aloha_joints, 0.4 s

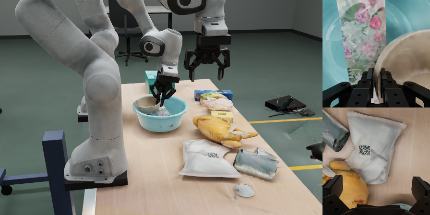R joints 0 -41 -1 -152 1 112 46, 335 -248 336, 2 2 -100, -100 2 -2, 85. L joints -13 -16 -17 -170 -16 144 29, 239 115 103, -18 2 -98, -98 -2 18, 8. Camera 36 -1167 658, 15 90 -41, 99 -16 1
[-0.224, -0.282, -0.303, -2.976, -0.275, 2.522, 0.499, 0.09, 0.008, -0.719, -0.016, -2.658, 0.011, 1.960, 0.801, 1.00]

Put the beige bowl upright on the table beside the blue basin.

[-0.218, -0.413, -0.256, -2.904, -0.267, 2.256, 0.525, 0.00, 0.008, -0.719, -0.016, -2.658, 0.011, 1.960, 0.801, 1.00]
